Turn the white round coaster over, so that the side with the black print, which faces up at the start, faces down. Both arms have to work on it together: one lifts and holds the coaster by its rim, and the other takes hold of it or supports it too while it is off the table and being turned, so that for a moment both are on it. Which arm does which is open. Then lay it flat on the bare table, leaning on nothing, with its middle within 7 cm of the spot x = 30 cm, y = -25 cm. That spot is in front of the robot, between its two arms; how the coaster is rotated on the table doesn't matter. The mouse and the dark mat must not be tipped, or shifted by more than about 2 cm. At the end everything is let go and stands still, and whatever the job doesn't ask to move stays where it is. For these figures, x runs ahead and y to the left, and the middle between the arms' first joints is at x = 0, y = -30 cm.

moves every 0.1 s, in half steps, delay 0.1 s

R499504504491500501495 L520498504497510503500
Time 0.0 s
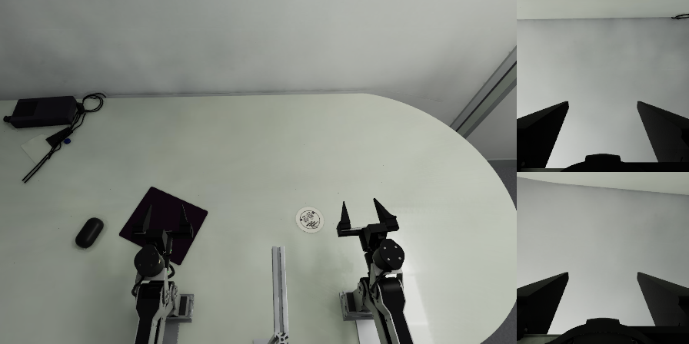C558 R575695345492502600401508492088 L434698343496500600400498496088

R496510507480498502495 L544492508496520505500
R494516513470498503489 L566494516493530508500
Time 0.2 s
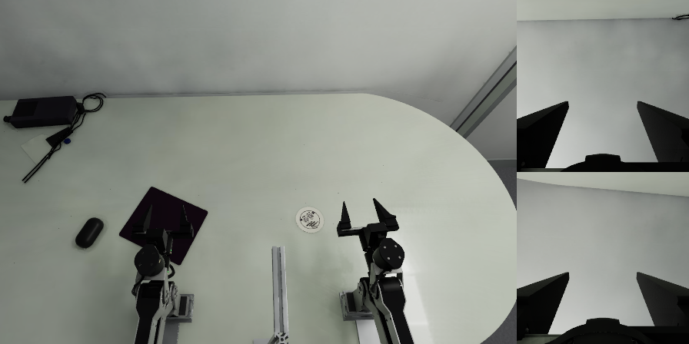C558 R575696345492506600401508492084 L436699344500502600400497500088

R493522515465498505491 L582492519491538508500
R494520513472498503495 L566498516489530507500
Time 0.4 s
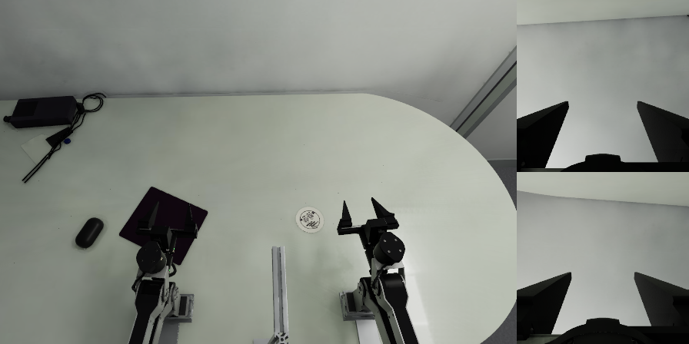C558 R575697347492516598401505491076 L443697345510503599401495510088

R494522513472498503491 L568504516489530507495
R492526512467498504491 L578502519491534510495
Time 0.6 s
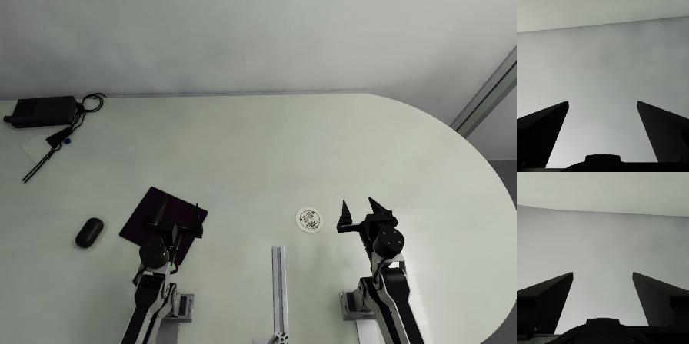C558 R574699348491524597401504490073 L448697347517506598402493518086

R494522511472498503494 L568502516491530508500
R494524513472498503490 L570510519489530507500
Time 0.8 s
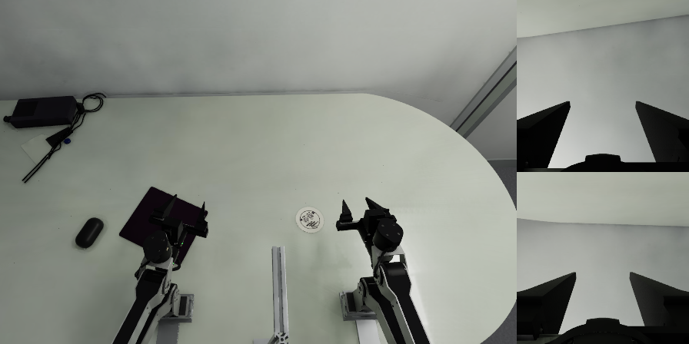C558 R573700349490533594401502488068 L454697349527509596404491527084

R494528513467500504491 L577512521489534509500
R494526511469500505495 L568512518489530507500
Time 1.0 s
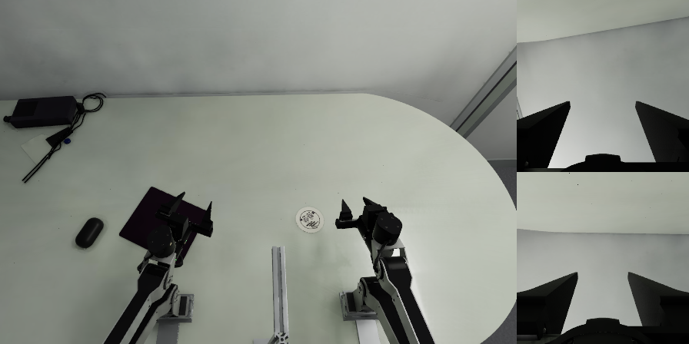C558 R573703350489541590401499489060 L460697350536512593408490537084

R492526512471498505491 L568518518489530509500
R492530512469498505491 L575518521491532510500
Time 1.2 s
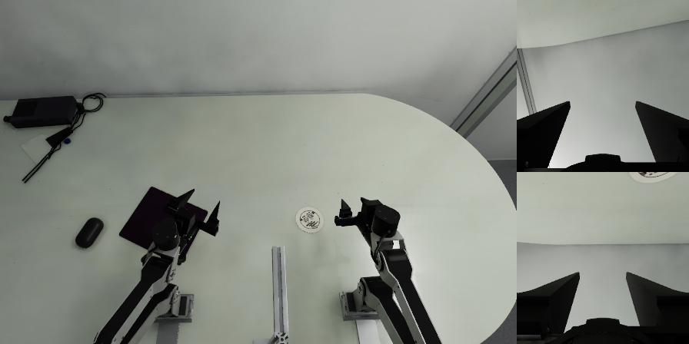C558 R572704351488548587401497488056 L466699352543515589411489545084

R496528511472498503495 L569516521491528508500
R494530511470498503491 L572524519489528507494
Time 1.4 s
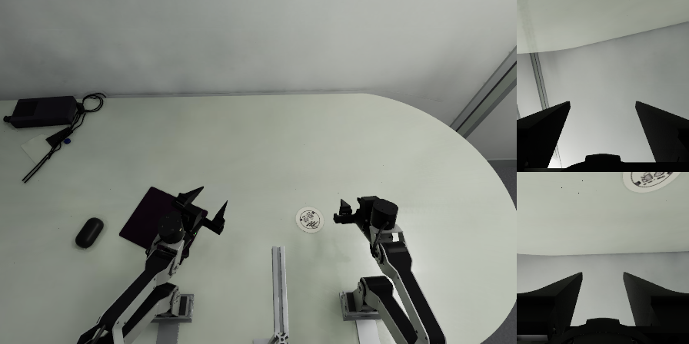C558 R571707352486556582401495487052 L472700354550518584416488553084

R496534511468500502491 L578528519489532509494
R494532511472500503494 L574526518491530508500
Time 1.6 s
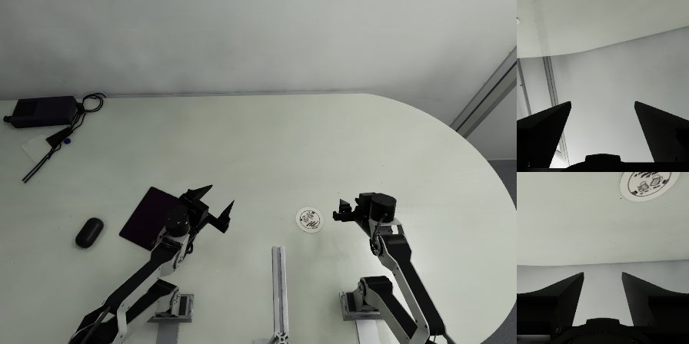C558 R571709353486563576401493488044 L478702356558522579422488561078

R494534511471500505491 L572530518491528508500
R494536511469498505491 L577536517491530508500
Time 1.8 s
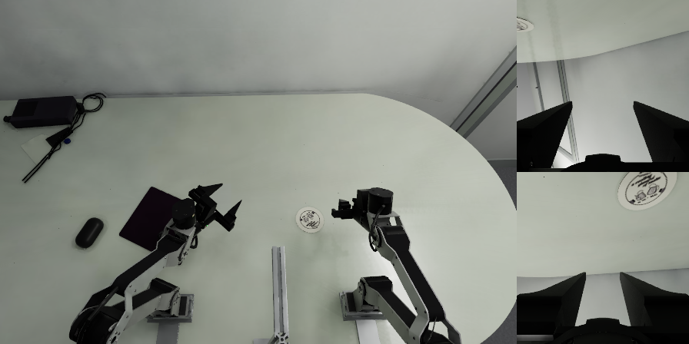C558 R571712354485569571401491488040 L484704358563525573427488567078

R494534511469500505495 L575536514491530508500
R494536511470500503494 L573540514491530510500
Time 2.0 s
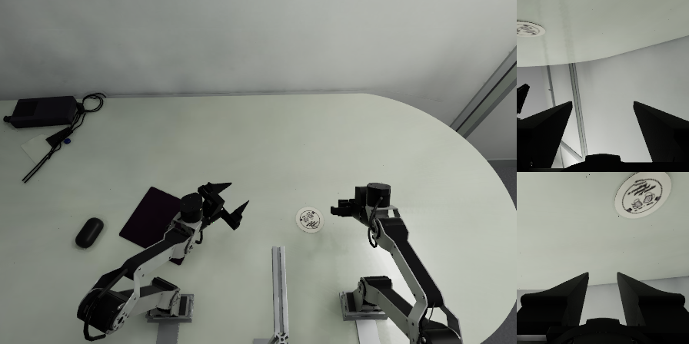C558 R570715355484575564401489489035 L491707359569528566434488574078

R494538511470500503495 L576542512491530508500
R492540510469498505500 L576542512489530507500
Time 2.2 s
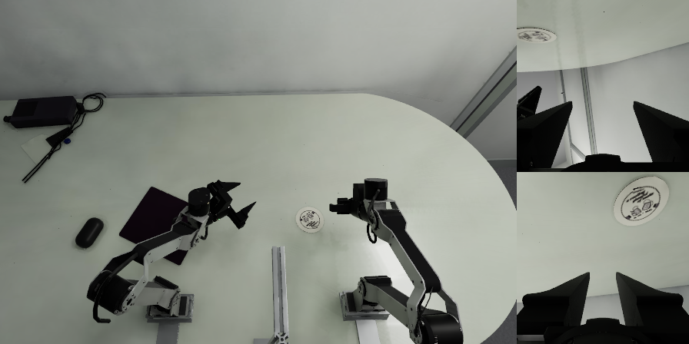C558 R570718356483580557401487489031 L497710360574531559441488580078

R493542508469498505500 L577548511491530508500
R495542509470500503500 L575550510491530508500
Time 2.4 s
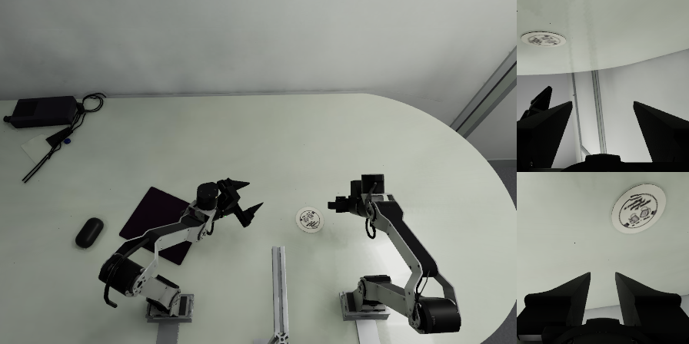C558 R569721357481585549402484490031 L504713362579534552449489585078

R495542509470500503500 L574554505489530507500
R496530505480500504500 L551538504492520506500
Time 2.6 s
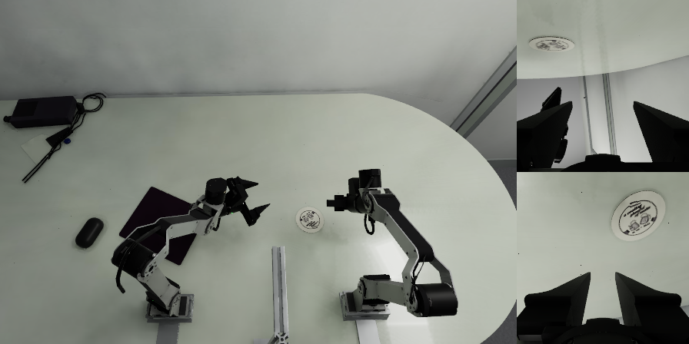C558 R568724358481589541402483491031 L510717363582537543457490590078

R496530505480500504500 L548540501494518506500
R497536503476500503500 L558546498494524506500
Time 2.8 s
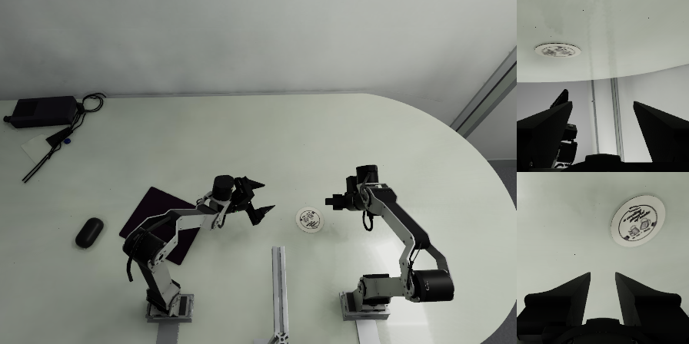C558 R568727358480591536402481492031 L513721363583540539461491592078

R495540509473498504500 L570552500492528506500
R495532503480498502500 L551542498492520506500
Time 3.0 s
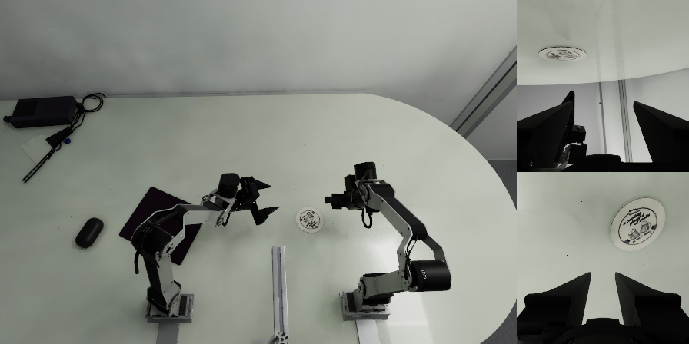C558 R568730359478593529402479493031 L519725364585541531469492595078

R496534505479500501500 L549546497494520506500
R495538503474500502500 L555550493494524506500
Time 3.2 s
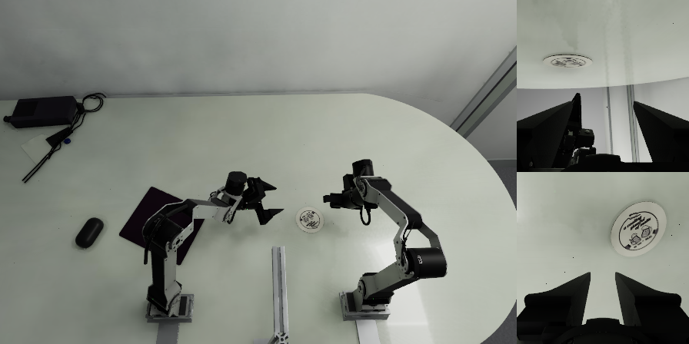C558 R568732359478595524402479495031 L523728364586544526474493596078

R494540506473498504500 L561554495492526504500
R495534503480498504500 L547548492492520504500
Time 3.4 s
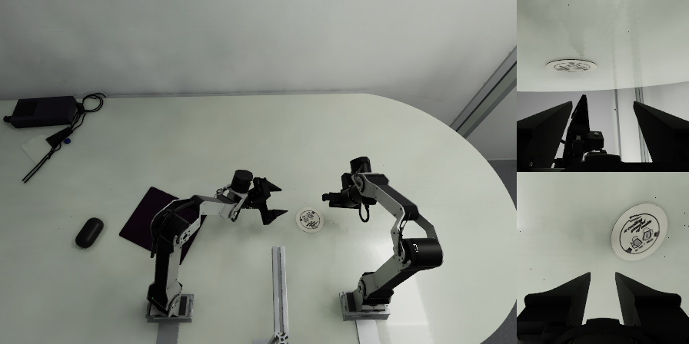C558 R567735360477596516403477496031 L528732364587545518482495598078

R497530503482500503500 L538542494494516504500
R497526501485500501500 L534534492495516503500
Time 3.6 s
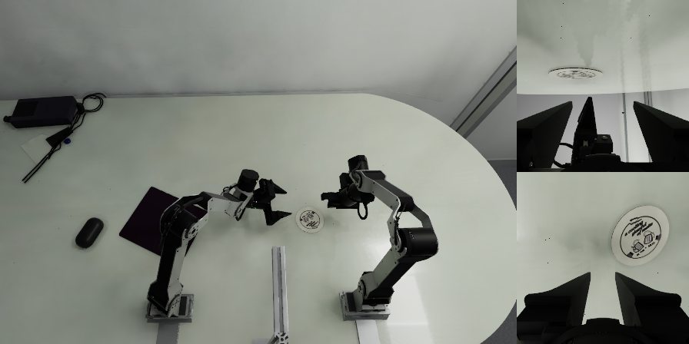C558 R567738360476596511403476497031 L531736364587547514486496599078

R497524501487498502500 L532528492497514503500
R497520501489498503500 L528524492497512503500
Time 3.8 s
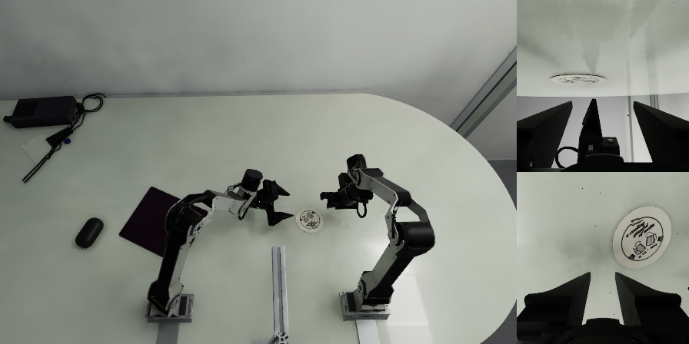C558 R567740361476597508403476498031 L533739363587548510490497599078

R497516501489500501500 L524520491497510501500
R498512499492500499500 L521514494498510499500
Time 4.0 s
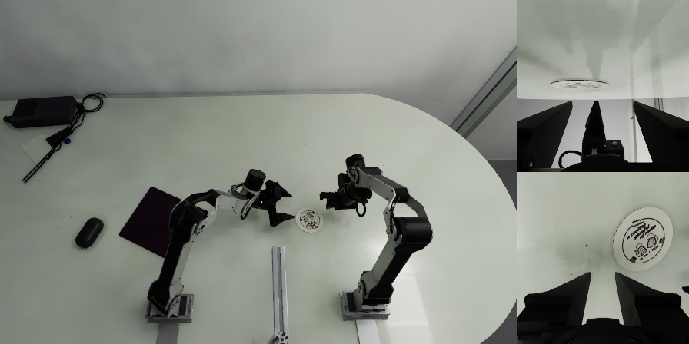C558 R566741361475597505403475498031 L535741363587549507493498600078

R498512499494500500500 L517514493498510499500
R498510499493498502500 L516512495498508499500
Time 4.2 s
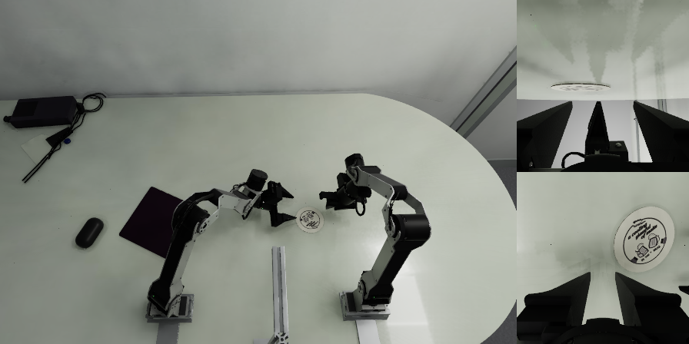C558 R566742361475597503403475499031 L536742363587549505495499600078

R498510499493498502500 L517512493499508502500
R496510499494500500500 L517510493499508502500
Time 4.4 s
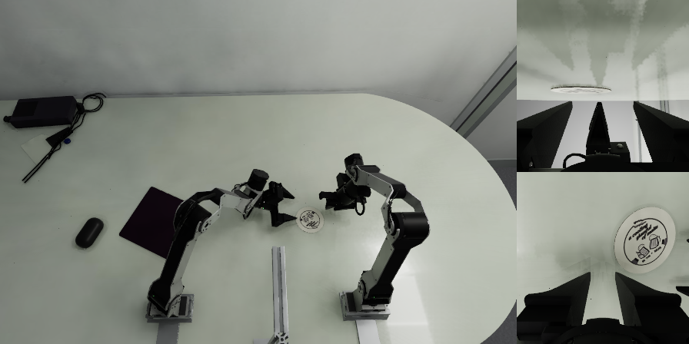C558 R566743361475597502403475499031 L537744363587550504496499600078

R498506499 L513504494
R499504497 L508500494
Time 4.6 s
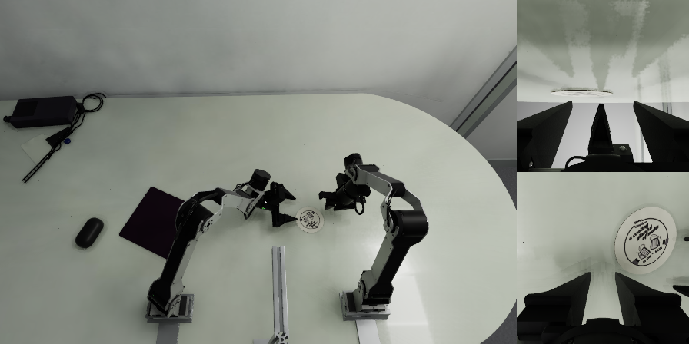C558 R566744361475597500403475499031 L538744363586550503497500600078

L506498496
L506496496
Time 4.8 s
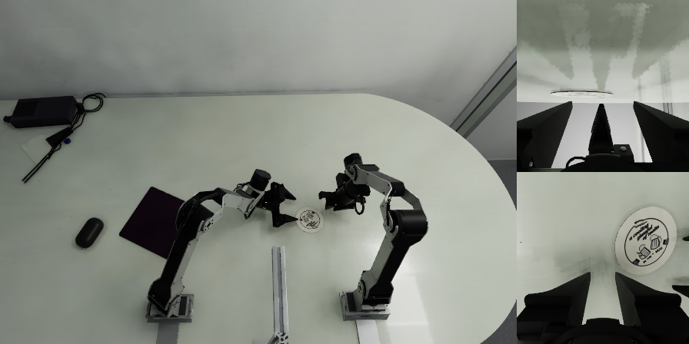C558 R566744361475597500403475499031 L538745363586550502498500600078

L508496496
L508496496
L505498497
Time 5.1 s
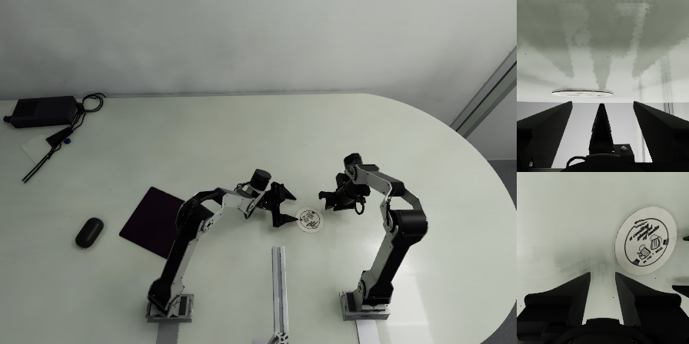C558 R566744361475597500403475499031 L538744362587550502498500600078

L503500497
hold
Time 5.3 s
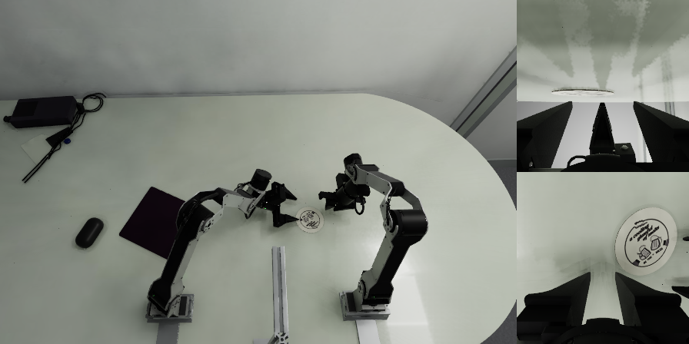C558 R566744361475597500403475499031 L539744362587550501499499600078

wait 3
R495500496 L496500494
R492500491 L492500491
R492500491 L492500491
R492502491 L492500491
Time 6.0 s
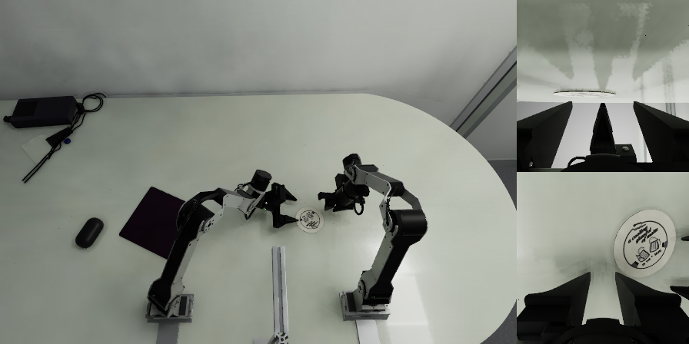C558 R565744360475597499403475499031 L538745361586551501499500600078

R490500491 L490498491
R492500493 L492496493
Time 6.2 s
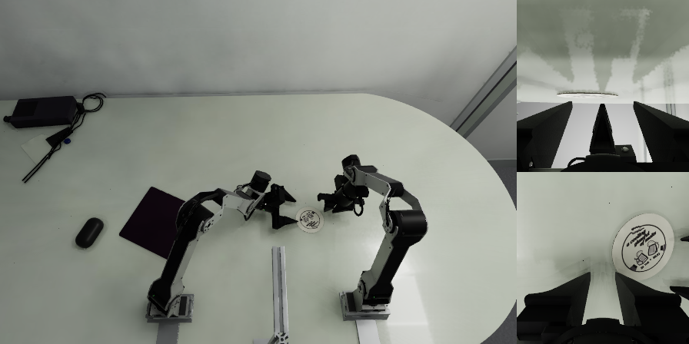C558 R565744359475597498403475499031 L537745360586550501499500600078

R492500493 L492496491
R490502491 L492496491
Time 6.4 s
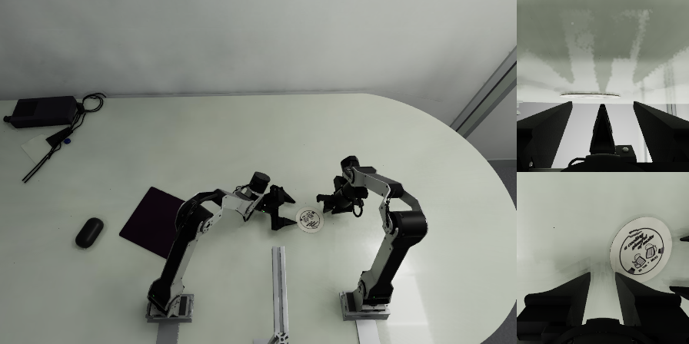C558 R564744358475597498403475499031 L537745359586550501499500600078

R492502491 L492498493
R492500493 L492498491
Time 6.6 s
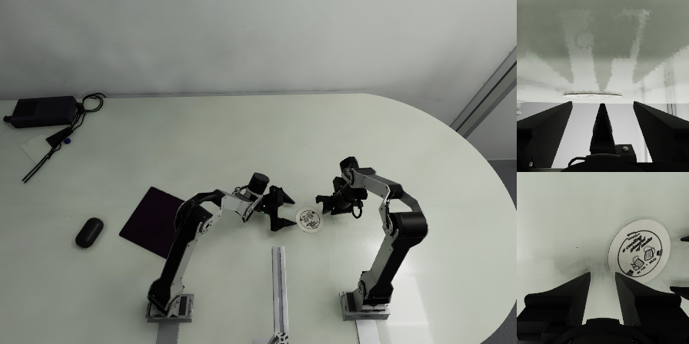C558 R563745357475597498403475499031 L536745358586550501499500600078

R490500492 L490498491
R492500493 L492498493
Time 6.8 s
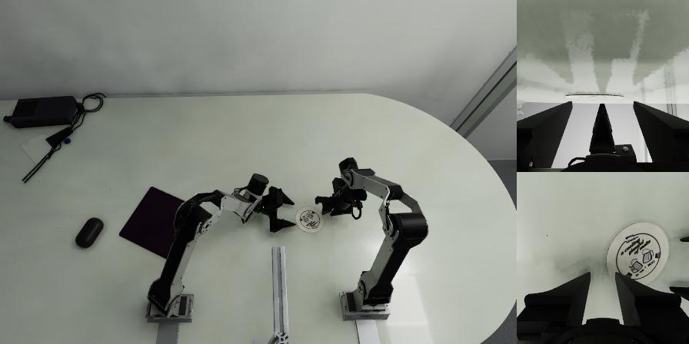C558 R563745356475597498403475499031 L535746357586550501499500600078

R495506496 L495502496
R499512502 L497508501
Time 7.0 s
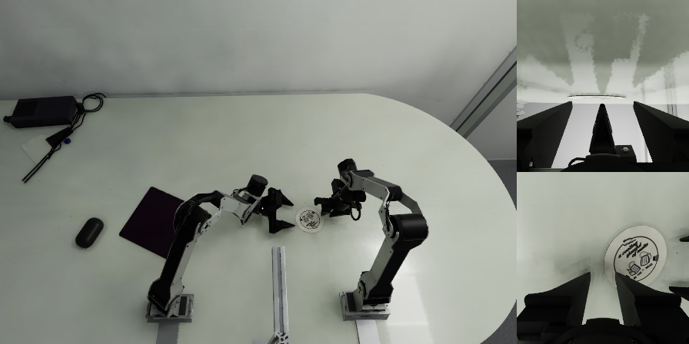C558 R562745356475597498403475499031 L535746357586550501499500600078

R499512502 L499508502
R500514500 L497512501
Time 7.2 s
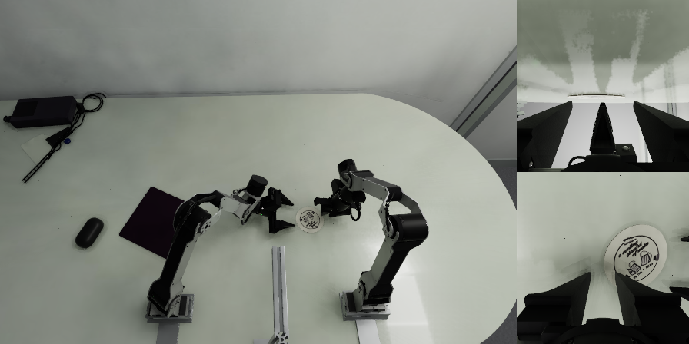C558 R562745356475597499403475499031 L535746357587550501499500600078

R500516500 L497516501
R500514500 L498512499
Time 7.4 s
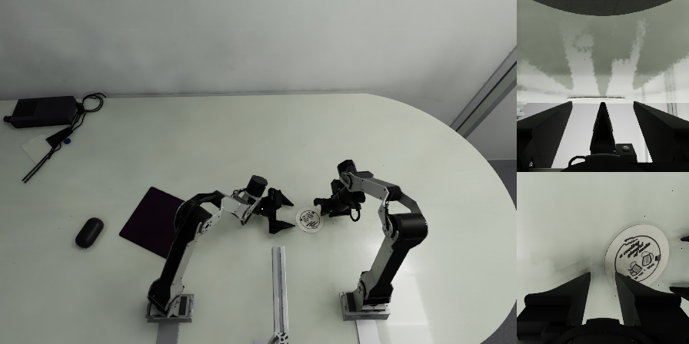C558 R562747356475597499403475499031 L535747357587550501499499600078

R500514500 L498514499
R500516500 L497514501
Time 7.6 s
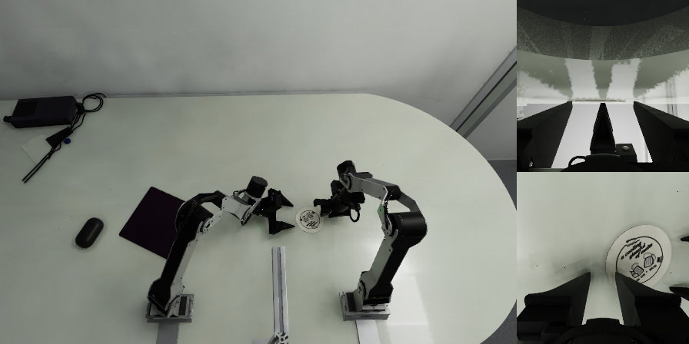C558 R562747356475597499403475499031 L535748357587550501499499600078

R500500500 L500500500
L500500500500500500500
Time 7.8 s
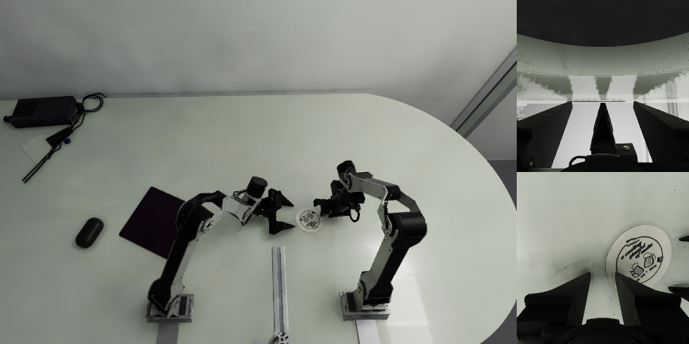C558 R562747356475597499403475499031 L536748357587549501500499600078

hold
hold
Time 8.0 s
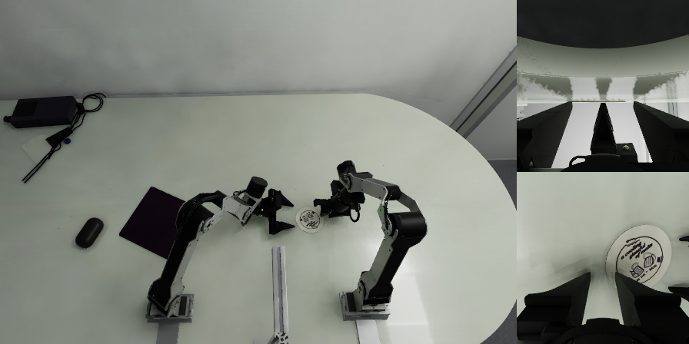C558 R562747356475597499403475499031 L535748357587549501500499600078

R497506495 L502506494499498502480
R495508490 L505512491499496502480
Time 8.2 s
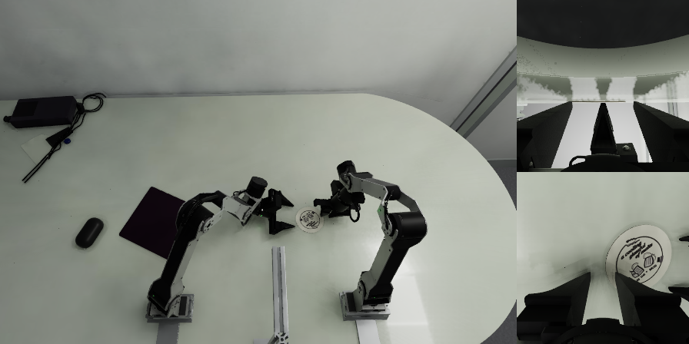C558 R562747356475597500403475499031 L536748357587549501500499600069

R491508489 L513510492499498502473
R487508487 L515508492499498502483
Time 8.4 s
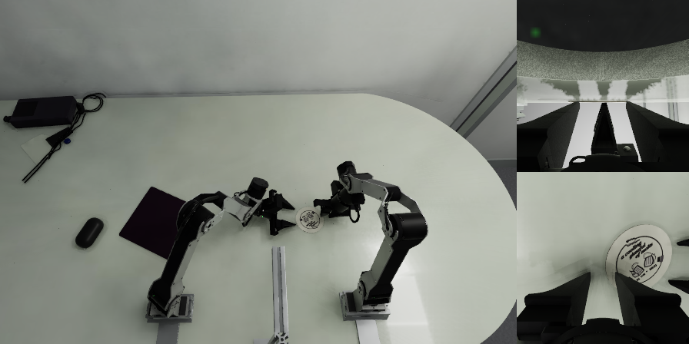C558 R562747356475597501403475499031 L537748356587549501500499600051

R481508487 L514508496499498502491
R477508488 L511510499
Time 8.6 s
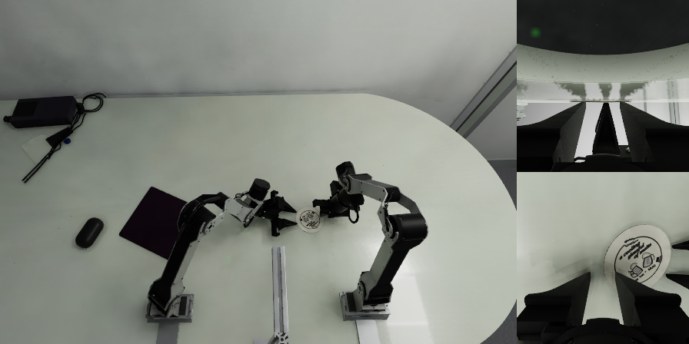C558 R561747356476597502403476500031 L538748355587549501500499600043

R474508489 L506512500
R474508489 L501512498
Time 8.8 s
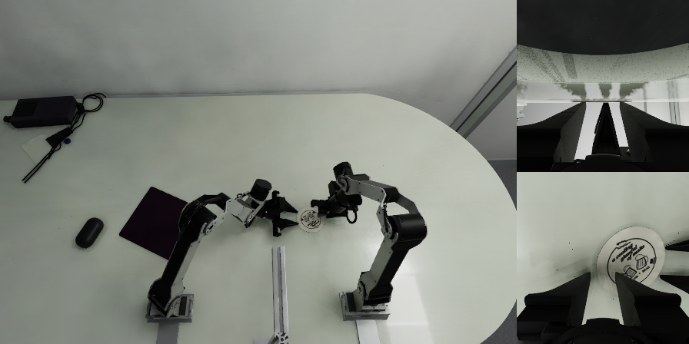C558 R559747356476597502403476500031 L539748355587548501500499600043

R482506492 L498512499
R484506491 L498510499
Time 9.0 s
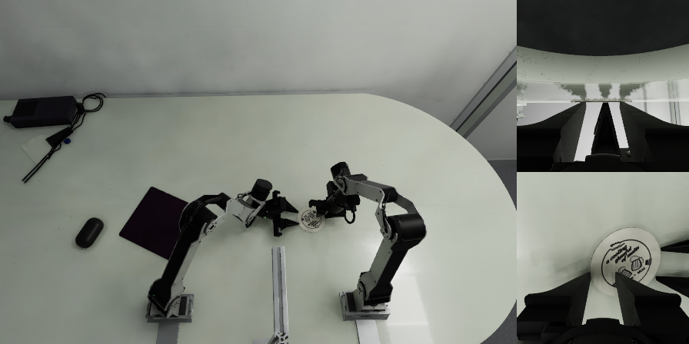C558 R558747356477597502403477500031 L539748355588548501500499600043

R486496491496496520500 L498510499
R488486492496496537500 L498510499
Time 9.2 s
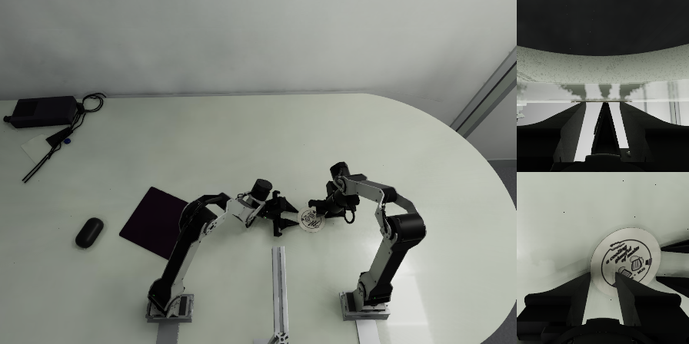C558 R558747356475597501403475500031 L539748355588548501500499600043

R490474492498498546500 L499508502
R490466492497500547500 L499508502
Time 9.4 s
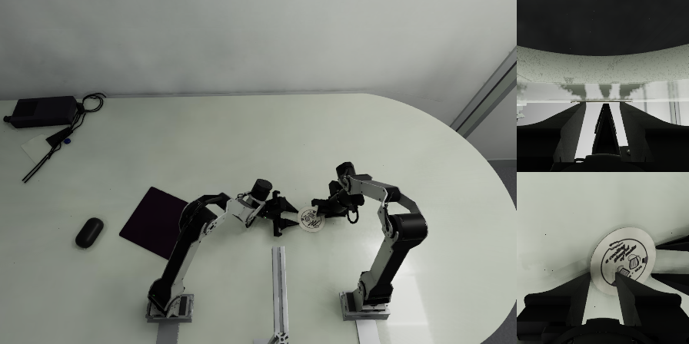C558 R558745356462592502408462498031 L539748355588548501500499600043

R489462490495500547500 L498510499
R486458491495502547500 L498510499
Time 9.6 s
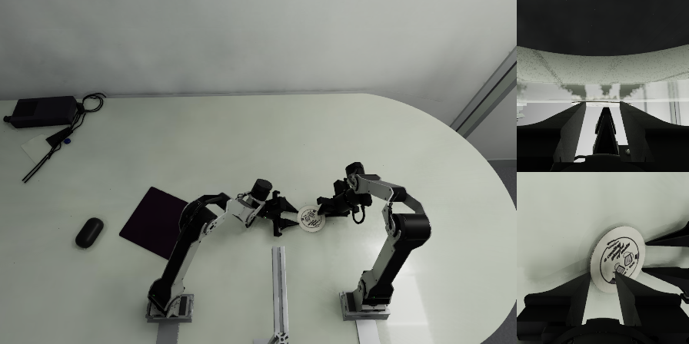C558 R558742355449586501414449498031 L539748355588548501500499600043

R484454492496500545500 L499510502
R481456494496500545500 L500510500
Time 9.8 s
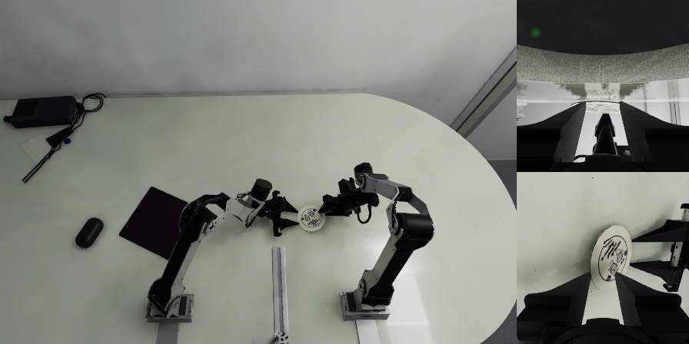C558 R558738355438579501421438498031 L539748355588548501500499600043

R478458495495500547500 L498512499
R477462494495500547500 L499512497
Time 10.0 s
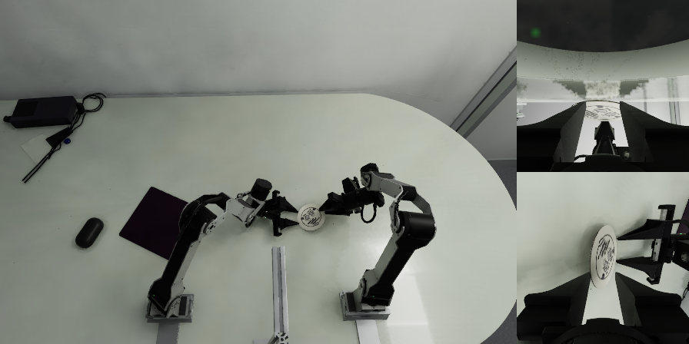C558 R557733355428569502431428498031 L539748356588548501500499600043

R475466494494500544500 L501512498
R473472493494498542500 L501512498
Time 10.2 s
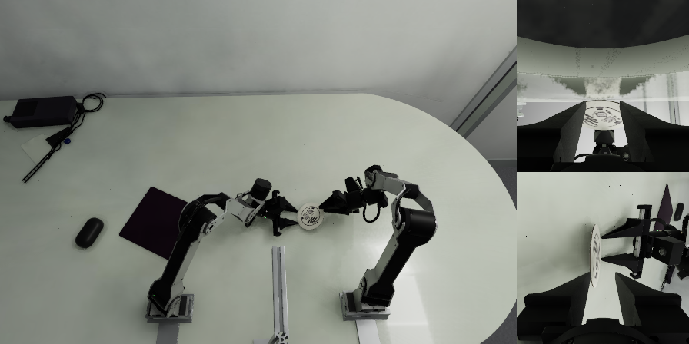C558 R555729355418557502443418498031 L539747356588548501499499600043

R471478492495498540500 L501514496
R471484492493498540500 L499514496
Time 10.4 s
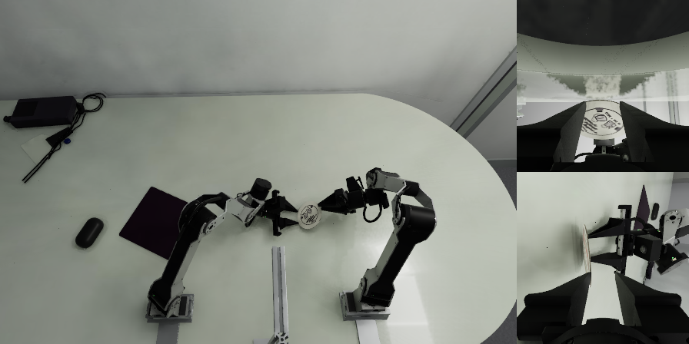C558 R553725356410544502456410497031 L539747356588548501499499600043

R472504491492498523500 L500514494
R475522494493498508500 L501512496
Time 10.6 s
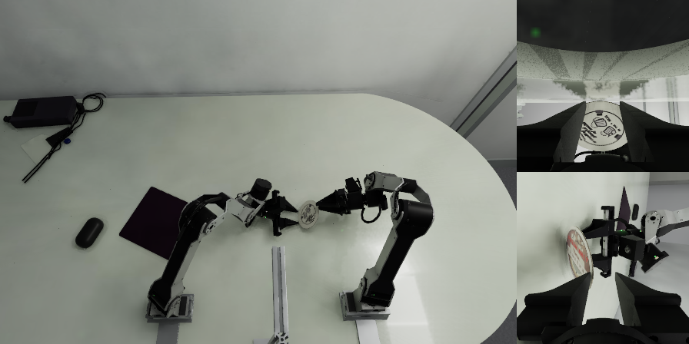C558 R550725354406535500465406499031 L539748356588548501499498600043

R488520498499498485493 L498508499
R499518497500498468493 L498508499
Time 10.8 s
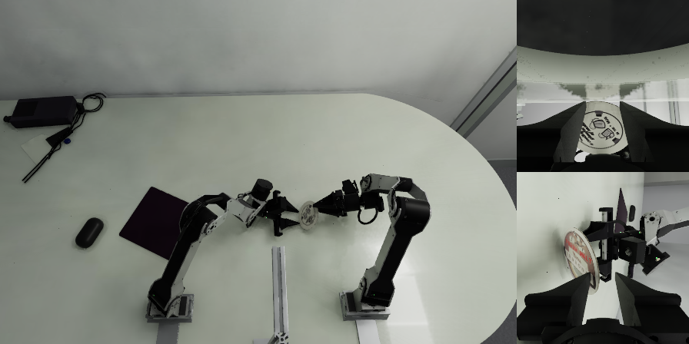C558 R549728354408538499462408502028 L540748356588548501499498600043

R510516501506498462481 L496506499
R514516502507498460484 L496506499
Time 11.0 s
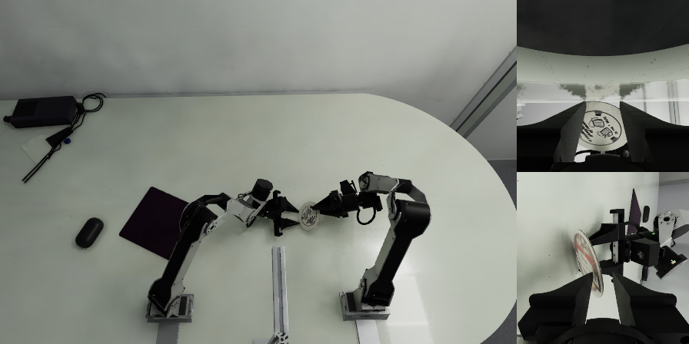C558 R550730354414550498450414501018 L540748356588548501499498600043

R515516501505498460482 L496508499
R513512500504498461490 L496506499
